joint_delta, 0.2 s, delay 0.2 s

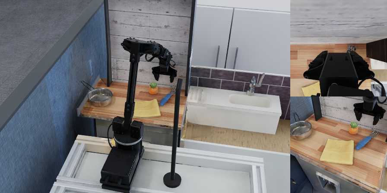R joints -7 19 13 8 34 -14, 401 -38 76, 38 2 -93, 2 -100 -1, 49. Camera -850 -272 895, 79 20 -58, 25 -97 0

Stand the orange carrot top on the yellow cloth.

R562518452423619682500
